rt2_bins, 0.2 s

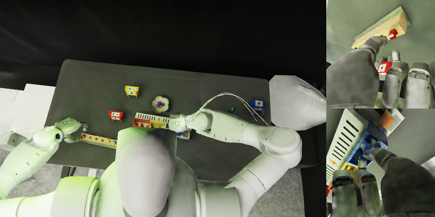R 347 -107 82, 20 3 -98, -27 -96 -9, 2, tips -44 -86 192, -43 -94 191, -29 -73 101, -9 -77 96, 10 -85 87. L 316 344 80, -3 -17 -99, 99 -15 -1, 23, tips -44 80 194, -44 113 194, -23 80 98, -2 81 92, 15 86 84. Camera 33 -36 1199, 35 -1 -94, 1 -100 1

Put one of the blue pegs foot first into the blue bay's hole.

0 128 128 124 128 128 128 255 128 128 128 128 128 128 128 128 128 128 128 128 128 128 128 128 128 128 128 128 128 196 128 128 128 128 128 128 128 128 128 128 128 128 128 128 128
